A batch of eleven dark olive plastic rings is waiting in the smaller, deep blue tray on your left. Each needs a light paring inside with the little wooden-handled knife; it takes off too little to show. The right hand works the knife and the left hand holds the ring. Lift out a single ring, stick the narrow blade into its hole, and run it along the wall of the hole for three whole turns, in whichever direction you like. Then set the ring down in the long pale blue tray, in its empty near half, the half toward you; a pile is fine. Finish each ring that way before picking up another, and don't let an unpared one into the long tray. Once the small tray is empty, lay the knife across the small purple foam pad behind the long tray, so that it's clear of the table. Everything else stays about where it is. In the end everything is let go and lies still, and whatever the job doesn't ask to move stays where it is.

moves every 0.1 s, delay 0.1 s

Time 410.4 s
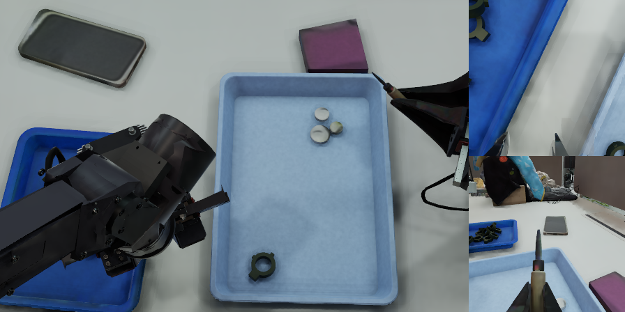C563 R536686360405502532532505594010 L473702330501596528592489537037

L474502504499490495500
L476502504499491495500
L479502503498492495500
L483502502499494496500
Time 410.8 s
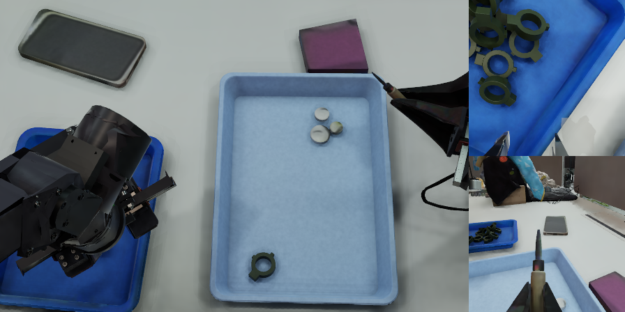C563 R536686360405502532532505594010 L462703331502596527585485550037

L490502501499496497500
L492502501499497497500
L492502501499497497500
L493501501499497497500
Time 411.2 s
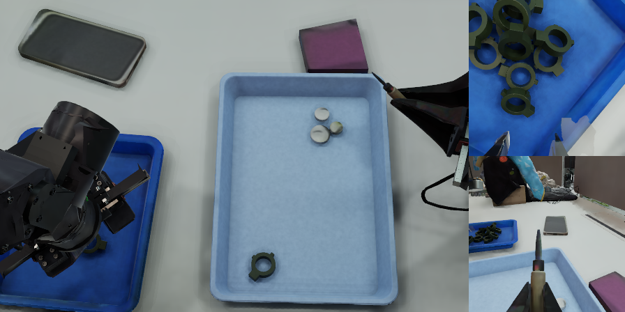C563 R536686360405502532532505594010 L457703332503597526582483555037

L493501501500497498500
L494501501500498498500
L494501501499498498500
L494501501499497498500
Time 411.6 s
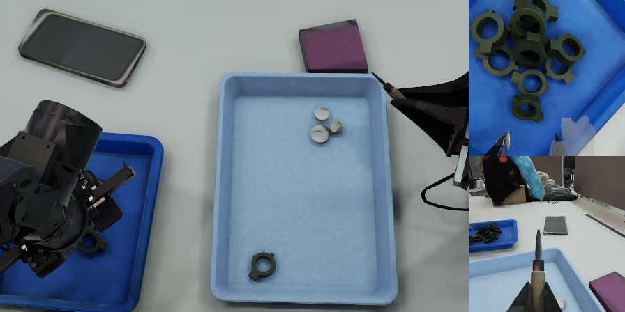C563 R536686360405502532532505594010 L454703332503597526579482558037

L497501500
hold
L501501499
L501502499
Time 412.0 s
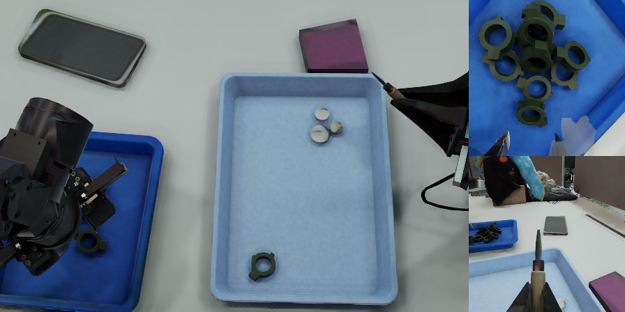C563 R536686360405502532532505594010 L452703333504597525578481560037

hold
hold
hold
hold
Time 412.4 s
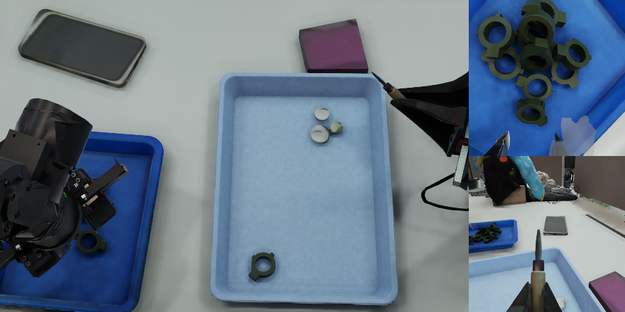C563 R536686360405502532532505594010 L453703332504597525578481560037

L500503500
L499506500499499500500
L499506500
L499507500498499500500
L500508500498498500500
